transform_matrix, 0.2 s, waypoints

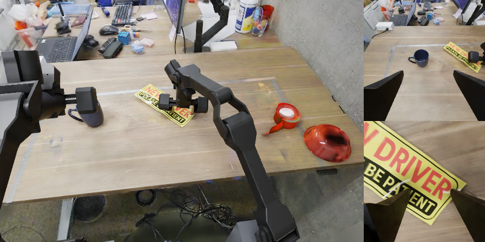R 512 -79 20, 24 -1 -97, -20 -98 -4, 69. L 349 252 289, 76 -1 -65, -1 -100 0, 86. Camera -120 15 723, 64 -9 -76, -14 -99 0
right matrix: 0.949 -0.200 0.242 0.512 -0.205 -0.979 -0.005 -0.079 0.238 -0.044 -0.970 0.020; gripper: 0.069
left matrix: 0.650 -0.011 0.760 0.349 -0.011 -1.000 -0.005 0.252 0.760 -0.004 -0.650 0.289; gripper: 0.086

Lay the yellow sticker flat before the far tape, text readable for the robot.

right matrix: 0.959 -0.116 0.258 0.519 -0.122 -0.992 0.007 -0.082 0.255 -0.038 -0.966 0.016
left matrix: 0.650 -0.010 0.760 0.349 -0.010 -1.000 -0.004 0.252 0.760 -0.004 -0.650 0.289
